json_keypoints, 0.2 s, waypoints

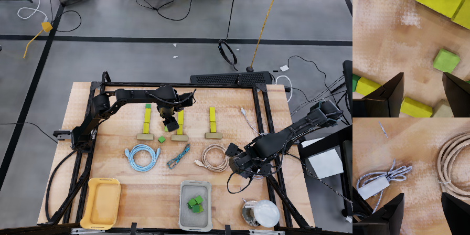R -95 -277 129, 0 1 -100, 48 88 1, 37. L 134 66 68, 6 9 -99, -90 -43 -9, 36. Camera -298 11 1043, 41 0 -91, 2 -100 1
{"right": {"points": [-94.7, -278.3, 248.5, -108.2, -302.0, 128.2, -81.1, -252.2, 128.8]}, "left": {"points": [126.9, 55.5, 187.1, 108.7, 54.3, 65.1, 159.3, 78.7, 70.4]}}

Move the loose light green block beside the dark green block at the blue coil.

{"right": {"points": [-94.7, -278.4, 248.3, -108.2, -301.9, 128.1, -81.1, -252.3, 128.6]}, "left": {"points": [112.2, 39.9, 185.7, 86.3, 48.2, 65.4, 141.5, 61.8, 67.9]}}
